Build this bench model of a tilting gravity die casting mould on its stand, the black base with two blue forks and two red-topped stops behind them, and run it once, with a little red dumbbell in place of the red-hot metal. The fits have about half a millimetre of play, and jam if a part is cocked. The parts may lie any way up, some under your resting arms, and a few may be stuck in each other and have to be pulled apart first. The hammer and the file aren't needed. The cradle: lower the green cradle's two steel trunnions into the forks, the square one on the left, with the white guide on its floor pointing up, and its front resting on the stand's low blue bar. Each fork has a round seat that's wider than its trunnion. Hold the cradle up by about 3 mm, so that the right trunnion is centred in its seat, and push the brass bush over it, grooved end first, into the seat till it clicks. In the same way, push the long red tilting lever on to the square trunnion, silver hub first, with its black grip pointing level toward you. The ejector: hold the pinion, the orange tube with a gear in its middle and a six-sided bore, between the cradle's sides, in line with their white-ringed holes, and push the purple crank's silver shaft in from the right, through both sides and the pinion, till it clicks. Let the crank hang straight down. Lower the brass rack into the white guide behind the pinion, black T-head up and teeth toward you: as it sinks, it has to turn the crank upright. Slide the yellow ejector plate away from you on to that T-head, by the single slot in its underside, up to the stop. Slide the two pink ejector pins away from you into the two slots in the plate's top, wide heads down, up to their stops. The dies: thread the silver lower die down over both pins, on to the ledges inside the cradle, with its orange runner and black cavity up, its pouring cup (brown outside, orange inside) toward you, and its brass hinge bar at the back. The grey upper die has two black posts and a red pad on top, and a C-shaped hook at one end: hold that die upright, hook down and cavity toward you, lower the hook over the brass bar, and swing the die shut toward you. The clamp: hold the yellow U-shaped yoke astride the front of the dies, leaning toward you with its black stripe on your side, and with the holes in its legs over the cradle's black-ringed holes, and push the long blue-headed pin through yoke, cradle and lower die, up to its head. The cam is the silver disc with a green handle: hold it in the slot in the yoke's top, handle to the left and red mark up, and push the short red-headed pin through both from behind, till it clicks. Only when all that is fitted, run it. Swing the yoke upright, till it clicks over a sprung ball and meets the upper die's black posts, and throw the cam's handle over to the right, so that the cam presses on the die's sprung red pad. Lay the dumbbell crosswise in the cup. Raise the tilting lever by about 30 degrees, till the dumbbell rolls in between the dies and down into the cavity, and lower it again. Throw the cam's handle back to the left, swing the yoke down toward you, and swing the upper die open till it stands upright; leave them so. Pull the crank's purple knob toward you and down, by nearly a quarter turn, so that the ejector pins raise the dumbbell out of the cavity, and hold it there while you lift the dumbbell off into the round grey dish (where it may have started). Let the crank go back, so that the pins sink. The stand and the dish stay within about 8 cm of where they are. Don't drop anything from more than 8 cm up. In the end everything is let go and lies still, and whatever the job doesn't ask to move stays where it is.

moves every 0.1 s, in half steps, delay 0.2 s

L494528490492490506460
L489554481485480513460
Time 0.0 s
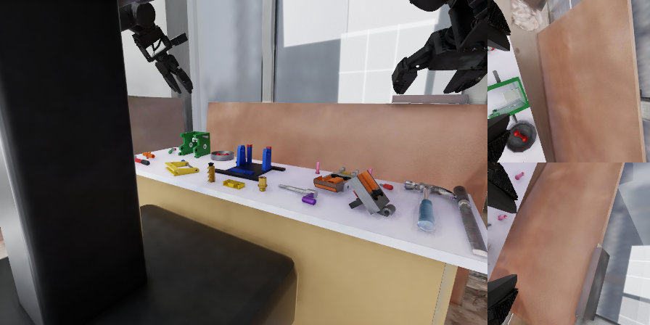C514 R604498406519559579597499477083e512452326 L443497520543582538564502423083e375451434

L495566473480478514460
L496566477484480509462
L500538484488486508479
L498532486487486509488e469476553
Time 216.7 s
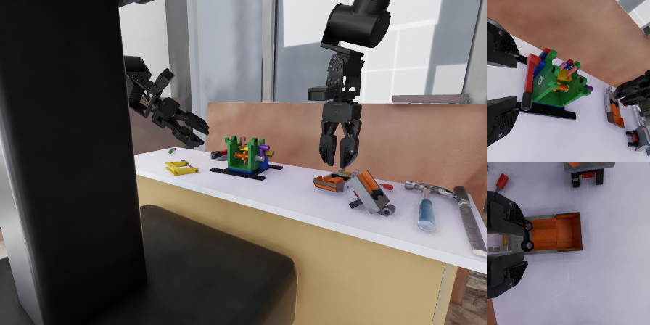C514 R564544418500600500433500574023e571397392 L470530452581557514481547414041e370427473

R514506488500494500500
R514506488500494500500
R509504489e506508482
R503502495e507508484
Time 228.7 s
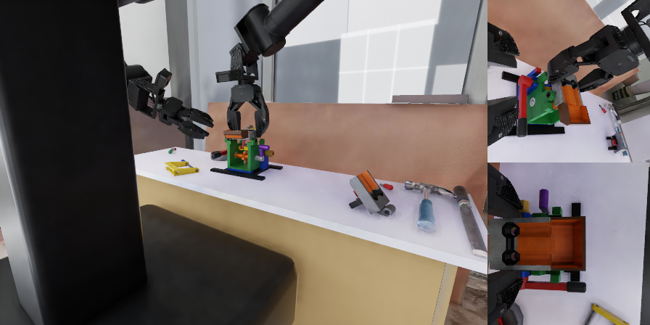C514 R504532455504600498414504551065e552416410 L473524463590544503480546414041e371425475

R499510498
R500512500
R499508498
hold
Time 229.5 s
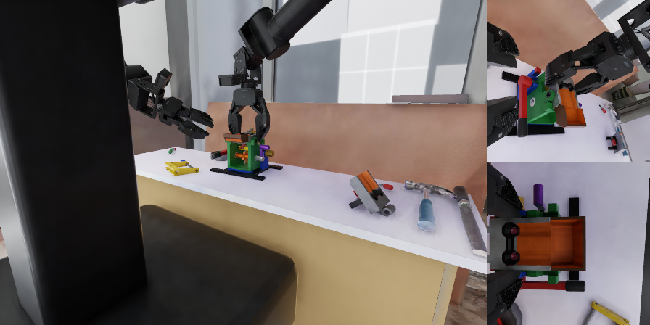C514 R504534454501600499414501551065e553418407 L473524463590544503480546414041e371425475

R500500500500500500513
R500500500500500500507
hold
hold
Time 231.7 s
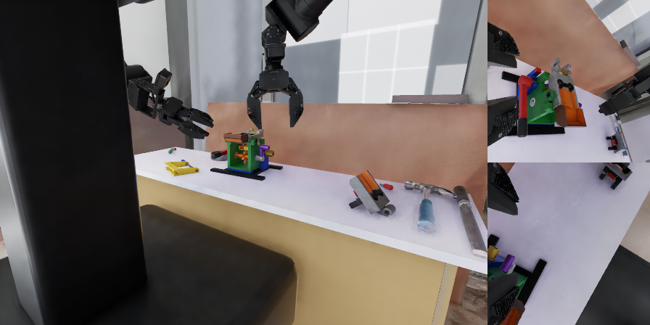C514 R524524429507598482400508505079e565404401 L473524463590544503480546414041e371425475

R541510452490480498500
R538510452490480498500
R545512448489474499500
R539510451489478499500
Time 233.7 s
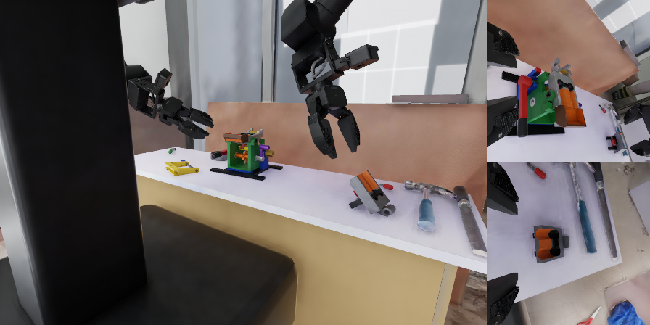C514 R558533387530590468425502434079e569405394 L473524463590544503480546414041e371425475

R507502486497496500500
R510502487497494500500
R510502487497494500500
R508502488
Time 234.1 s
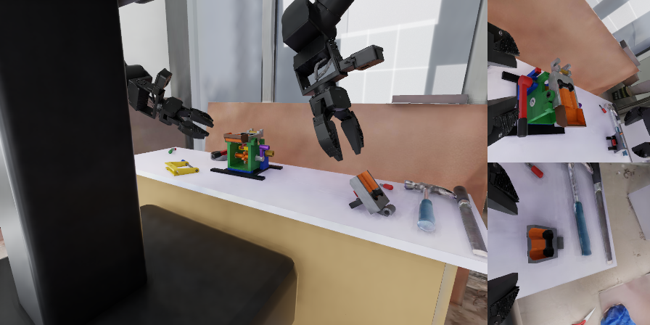C514 R560534385532589468428501431079e569405394 L473524463590544503480546414041e371425475

R505500493
R502500496
hold
hold
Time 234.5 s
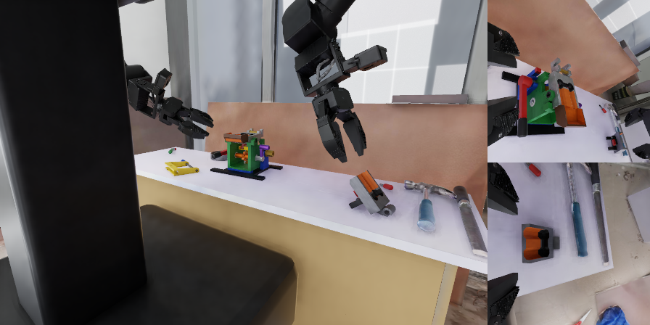C514 R561534383533589468430500429079e569406394 L473524463590544503480546414041e371425475

R502504496
R503510495
R503514495
R505514493
R503514495
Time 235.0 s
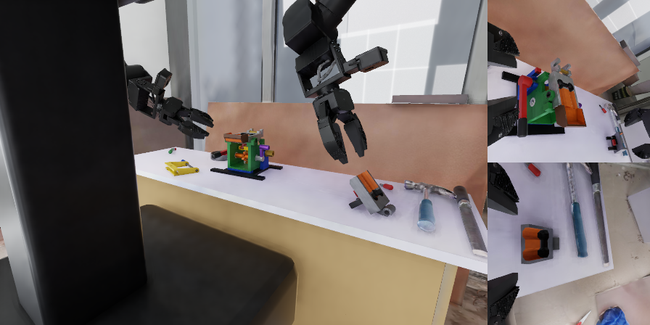C514 R562535383533589468430500429079e569406393 L473524463590544503480546414041e371425475

R502514493
R500516494
R502514496
R502514496
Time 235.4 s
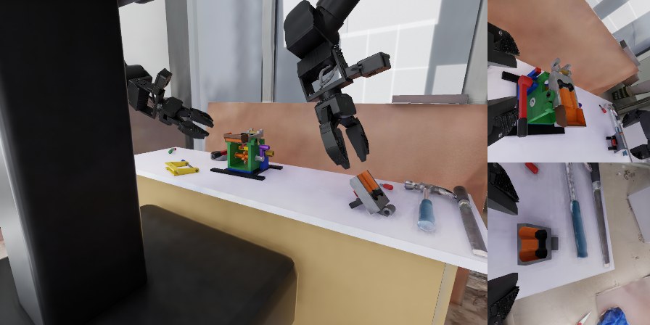C514 R563538382533589468429500429079e568407393 L473524463590544503480546414041e371425475

R503514495
R502514493
R502512493
R502514493
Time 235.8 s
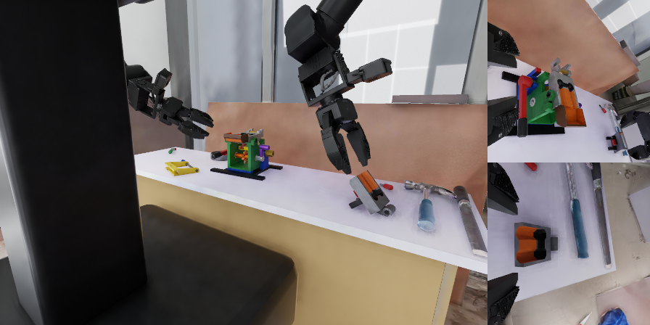C514 R563540381533589468429500429079e568409393 L473524463590544503480546414041e371425475

R503514495
R503514495
R503514495
R502514493
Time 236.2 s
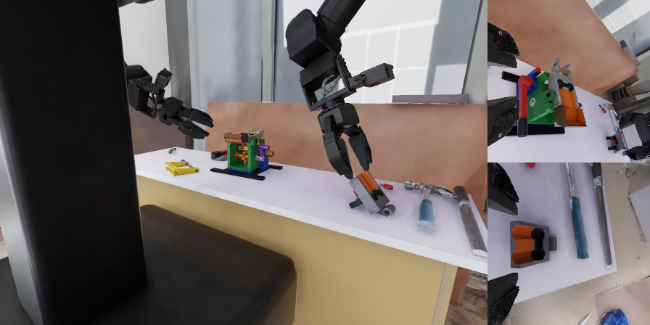C514 R564543381533589468429500429079e567411393 L473524463590544503480546414041e371425475

R502514493
R502514493
R502514493
R502514493
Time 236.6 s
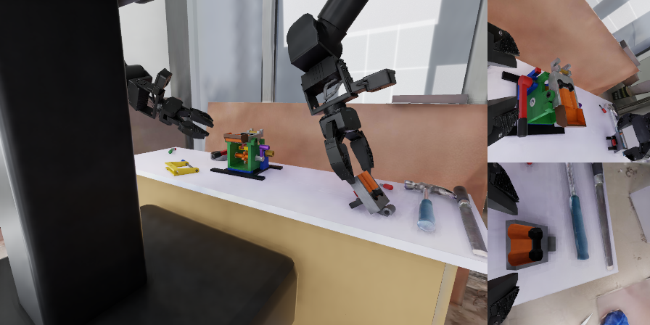C514 R565545380533589468429500429079e567412393 L473524463590544503480546414041e371425475

R502512496
R500506497
hold
hold
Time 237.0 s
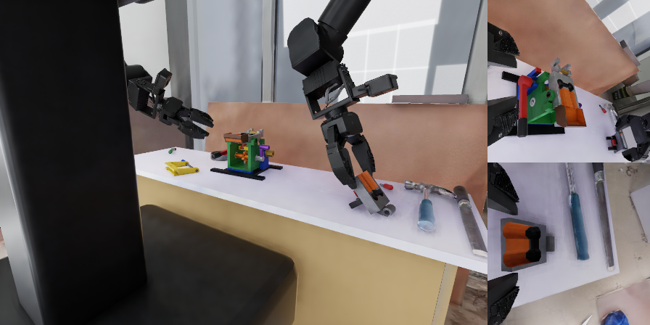C514 R566547379533589468429500429079e566413393 L473524463590544503480546414041e371425475

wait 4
R500502500503500500460
R500502500503500500460
R500500497500500500460
R500500497500500500460
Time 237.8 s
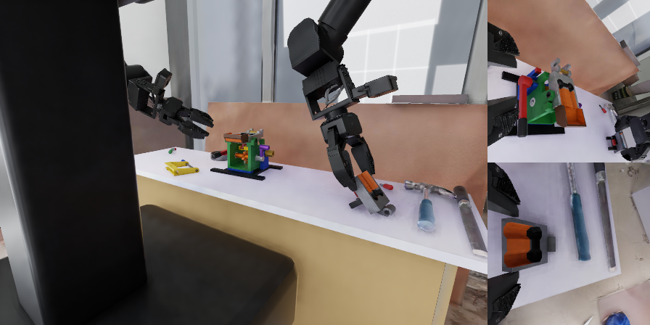C514 R566548379533589469430501429070e566414392 L473524463590544503480546414041e371425475

R500498497500500500460
R500498497500500500460
R502454499
R503410497
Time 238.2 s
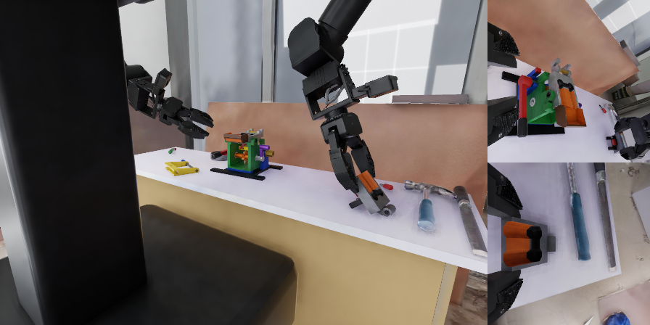C514 R565548379533589469430501429065e567413392 L473524463590544503480546414041e371425475

R505434503
R502478506
R501496502
R503496500
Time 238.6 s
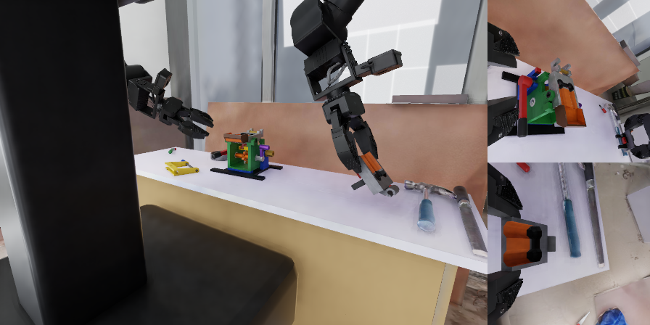C514 R565537379532589469430501429065e571405390 L473524463590544503480546414041e371425475

R503496500
R503496500
R503496500
R504496499
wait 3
R487486522504508499490 L510502518498504494500
R472472545510518499490 L520506533497508490500
R468470561516520500490 L522508544498508488500
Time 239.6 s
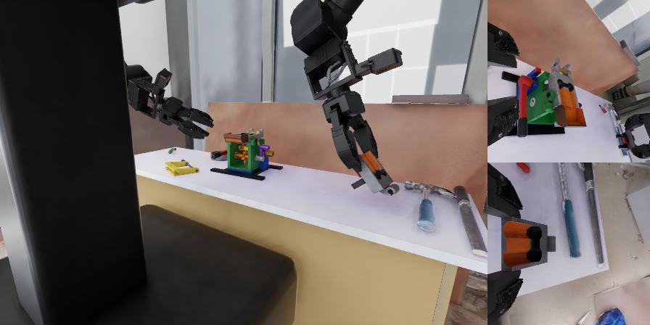C514 R565536379532589468429501430065e571405390 L473524463590544502479546414041e372426475

R469470563516520500490 L523506543497508487500
R464470560514520501490 L525508545497508490500
R467472560516518500490 L523508543497508490500
R467474560516518500490 L513502528499504493500
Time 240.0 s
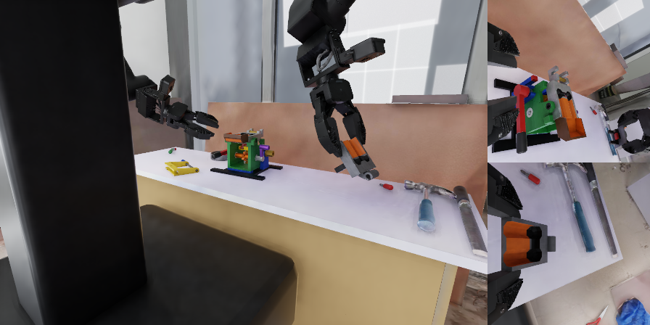C514 R559530389528592472419507442065e572402389 L477526470593536494478545413041e379431475

R465474561516520500490 L503504510
R468476558516520500490
R468478558514520501490
R465476561514522501490
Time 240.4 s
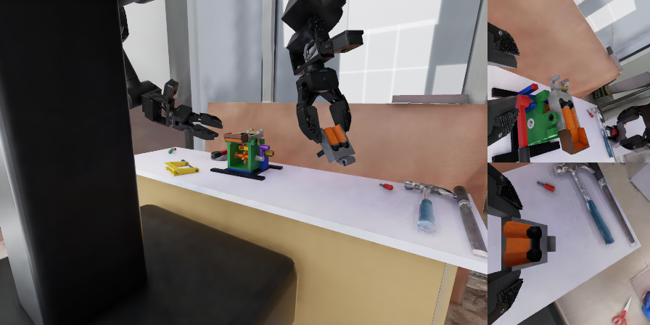C514 R552524400525594477412513455065e572399390 L480527474594532492477545414041e385435475

R470478560514518498490
R470480560514518498490
R464480562516522500490
R467480560516518500490
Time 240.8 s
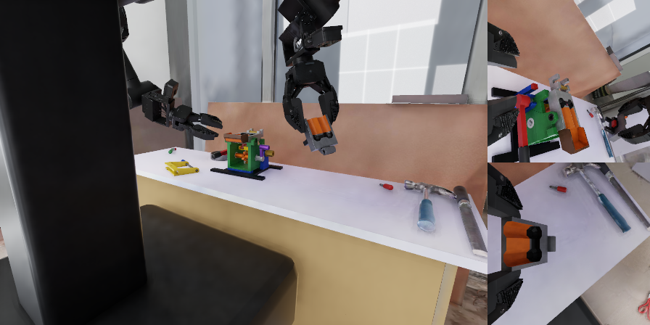C514 R545519410523596482406516470065e572398391 L480527474594532492477545414041e385435475

R465480558516518500490
R462480561516522500490
R464484557514518501490
R462484554514518501490
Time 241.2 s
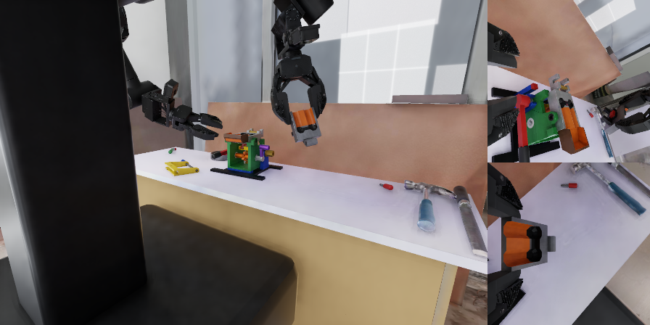C514 R539515422521597489403519486065e571397392 L480527474594532492477545414041e385435475

R460484558514522501490
R462486554514518501490
R464486554513518500490
R459486556514522501490
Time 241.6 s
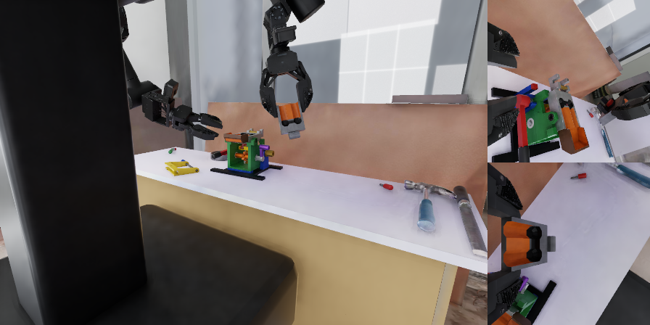C514 R532512433520598495402520502065e570398395 L480527474594532492477545414041e385435475

R463488555514520501490e489524509
R463488552513520500490
R457488558514522501490
R462488554514518501490
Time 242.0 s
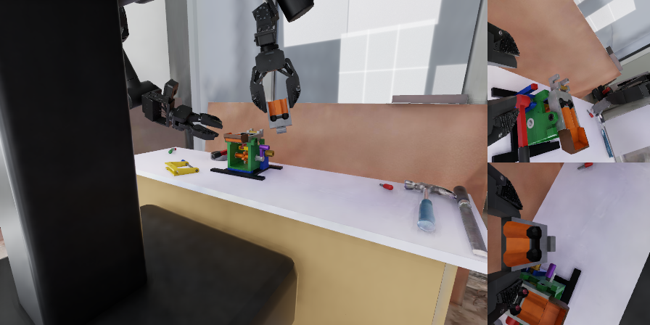C514 R526509444521598502404520518065e568401397 L480527474594532492477545414041e385435475

R464492554514520501490
R464494554514520501490
R466494550511518501490
R479496528506512500490
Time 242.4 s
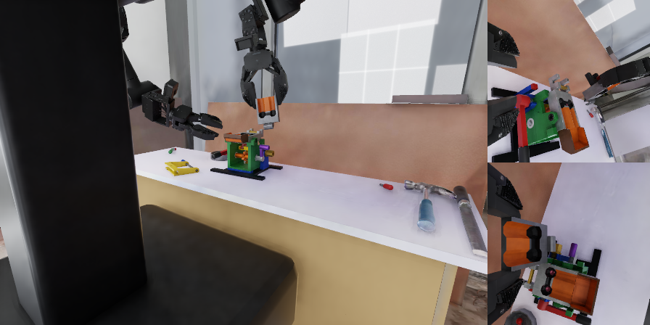C514 R519507454521597508408517534065e564405401 L480527474594532492477545414041e385435475

R482498526506510500490
R484498527508510501490
R479496528508510501490
R484498521506508500490
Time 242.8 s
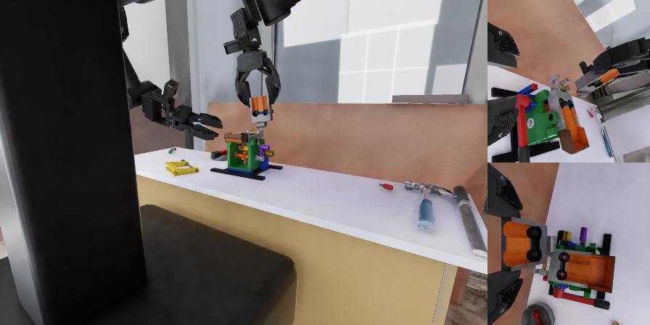C514 R515506461522597512411515543065e561408404 L480527474594532492477545414041e385435475

R486498517504506502490
R492498515503506500490
R492498515503506500490
R490498513
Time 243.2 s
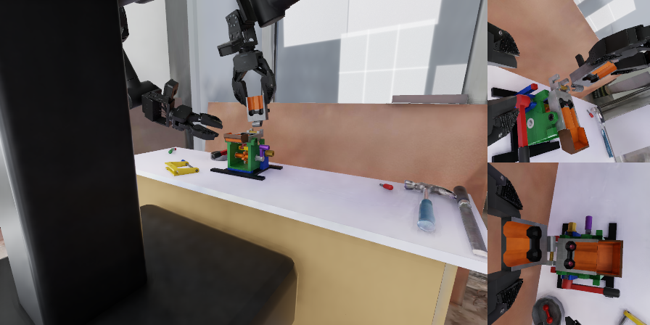C514 R512506464523596514413514548065e559410406 L480527474594532492477545414041e385435475

R490498513503504500490
R490498513506506500490e492516499
R492500509e495516497
R494500502
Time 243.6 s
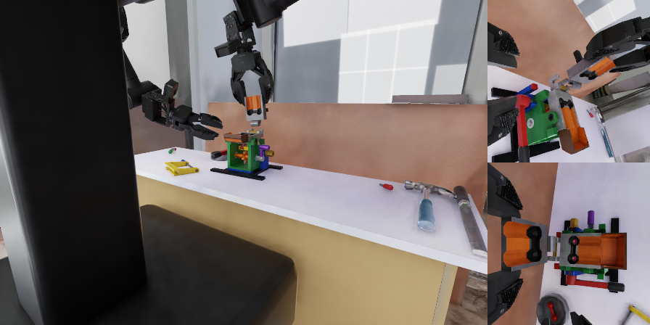C514 R511506467524596515415513550065e558411407 L480527474594532492477545414041e385435475

R498498504
R498498504
hold
hold
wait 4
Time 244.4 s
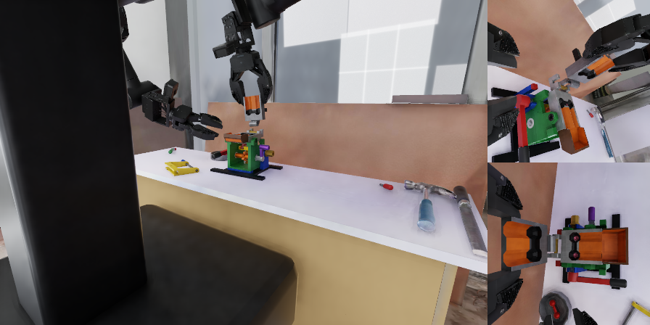C514 R510506467523596516415512551065e557412407 L480527474594532492477545414041e385435475

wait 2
R500506503
R500510503499498498490
R500514503
R498514501
R500512497
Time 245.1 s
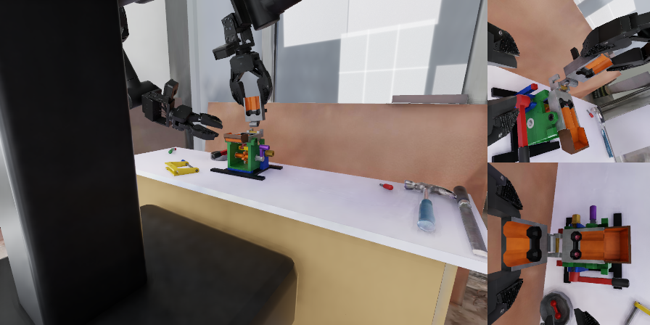C514 R510507468524596516415513551065e556413407 L480527474594532492477545414041e385435475

R500508497
R499506498
hold
R497502497
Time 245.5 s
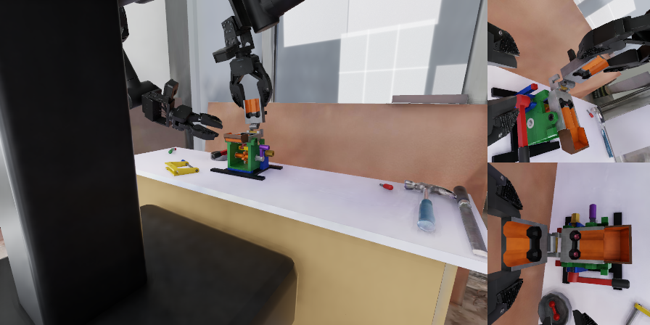C514 R510508468524596515415513551065e556413407 L480527474594532492477545414041e385435475

hold
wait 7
R502504499500498500490
R502506499
R501506502
